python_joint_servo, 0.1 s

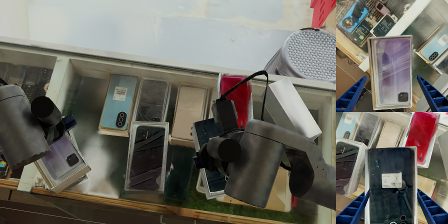R joints -73 -60 42 -123 -75 98 -31, 382 -127 140, 32 9 -94, 28 -96 0, 84. L joints -87 81 -65 -116 88 90 -5, 384 270 133, 21 17 -96, 62 -78 0, 100. Camera 143 -24 958, 37 2 -93, 7 -100 0
right.servo_j([-1.279, -1.046, 0.736, -2.144, -1.311, 1.718, -0.545])
right.gripper.move(0.084)
left.servo_j([-1.511, 1.411, -1.138, -2.018, 1.528, 1.573, -0.094])
left.gripper.move(0.100)

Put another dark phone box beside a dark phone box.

right.servo_j([-1.410, -0.824, 0.932, -2.029, -1.184, 1.763, -0.207])
right.gripper.move(0.067)
left.servo_j([-1.540, 1.415, -1.174, -2.018, 1.538, 1.555, -0.094])
left.gripper.move(0.101)
